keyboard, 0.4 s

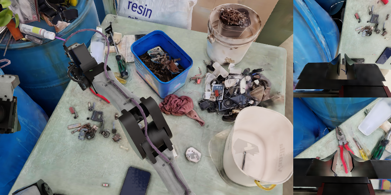R -232 756 504, -42 71 56, 78 -3 62, 36. L -389 634 259, 5 91 41, 99 0 -11, 13. Camera 815, 0 87 49, 100 0 0

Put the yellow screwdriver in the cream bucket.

R> d38 f8 w25 q9 l3 L> x1
